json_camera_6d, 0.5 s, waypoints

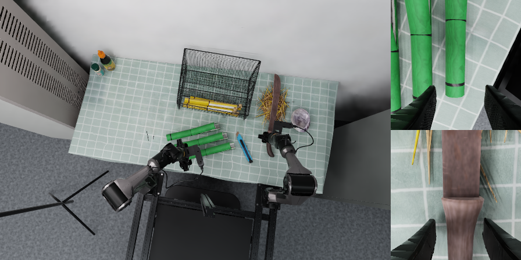R 382 40 1303, 5 -3 100, 98 18 -4, 46. L -38 120 1192, 24 14 96, 24 95 -19, 47. Camera 1308, 0 -19 -98
{"right": {"position": [0.382, 0.040, 1.303], "rotation": [0.174, -0.984, -0.035, 0.984, 0.175, -0.042], "gripper": 0.046}, "left": {"position": [-0.038, 0.120, 1.192], "rotation": [0.942, -0.276, -0.193, 0.238, 0.951, -0.195], "gripper": 0.047}}

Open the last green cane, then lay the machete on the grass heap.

{"right": {"position": [0.381, 0.044, 1.303], "rotation": [0.181, -0.983, -0.018, 0.982, 0.182, -0.040], "gripper": 0.050}, "left": {"position": [-0.037, 0.116, 1.185], "rotation": [0.939, -0.273, -0.209, 0.238, 0.955, -0.179], "gripper": 0.048}}
